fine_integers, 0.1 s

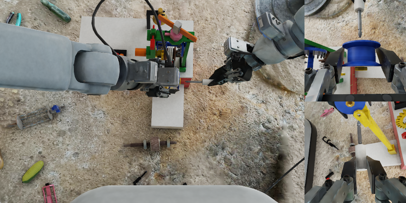R 390 -146 335, -20 65 -73, 95 -4 -30, 15. L 391 -55 342, 18 -60 -78, -97 3 -25, 46. Camera 104 12 1201, 26 0 -97, -1 -100 0
38966,-14615,33513,-18437,-15804,-3836,1469,39054,-5455,34184,18143,-20383,8708,4642

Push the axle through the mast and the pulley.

38974,-14617,33512,-18433,-15807,-3836,0,39144,-5379,33813,18167,-20403,8718,153
